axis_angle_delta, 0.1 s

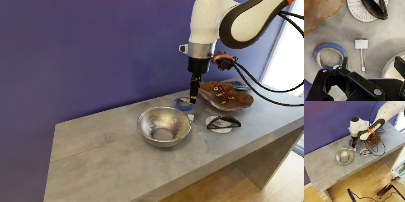R 513 352 114, 0 0 -100, -67 74 0, 88. Camera 145 751 425, 74 -41 -53, -50 -87 -2

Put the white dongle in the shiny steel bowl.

rotation: -0.86 -0.05 -0.51 0.1; gripper: 8.6
